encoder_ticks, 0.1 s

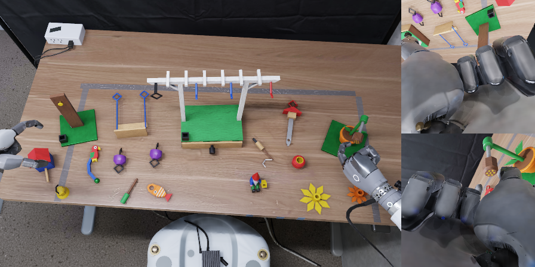R joints -108 -53 32 -112 -124 0 -33, 463 -417 176, 89 -33 -31, -41 -88 -24, 39, tips -48 -142 236, -46 -189 237, -20 -146 137, 1 -146 132, 19 -154 122. L joints 118 51 -64 -114 -6 -12 -38, 370 471 280, 16 -51 -85, 93 37 -5, 96, tips -48 118 233, -51 231 232, -8 146 136, 12 148 131, 31 153 121. Camera 26 25 1133, 43 2 -90, 5 -100 0
817,1446,2410,775,643,2050,1678,39,-48,-142,236,-46,-189,237,-20,-146,137,1,-146,132,19,-154,122,3386,2623,1318,757,1979,1913,1613,96,-48,118,233,-51,231,232,-8,146,136,12,148,131,31,153,121

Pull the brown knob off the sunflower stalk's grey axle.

789,1402,2452,738,622,2119,1721,38,-48,-142,236,-46,-189,237,-20,-146,137,1,-146,132,19,-154,122,3386,2623,1318,757,1979,1913,1613,96,-48,118,233,-51,231,232,-8,146,136,12,148,131,31,153,121
